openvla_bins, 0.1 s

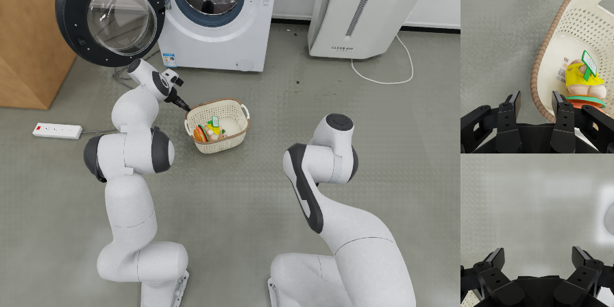R 272 87 961, -2 52 86, -8 85 -52, 85. L -216 -220 1262, 43 32 85, 68 50 -53, 40. Camera 1175, 1 -50 -87

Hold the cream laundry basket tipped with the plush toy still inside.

128 128 128 128 128 128 255 132 131 137 128 128 128 121
